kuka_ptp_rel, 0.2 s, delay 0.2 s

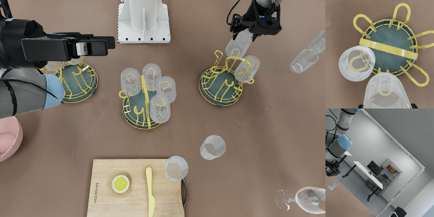R joints 62 -36 63 35 128 6, 595 -65 540, 1 100 0, 73 -1 69, 88. L joints -39 -94 -137 -74 -119 -50, 304 359 236, -8 3 -100, -15 -99 -2, 67. Camera 834 -16 815, -40 9 -91, 7 100 7

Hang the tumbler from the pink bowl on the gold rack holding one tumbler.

L: PTP_REL {A1 0.78, A2 0.44, A3 1.35, A4 -2.13, A5 0.46, A6 -0.72}
L: GRIP(26.4)
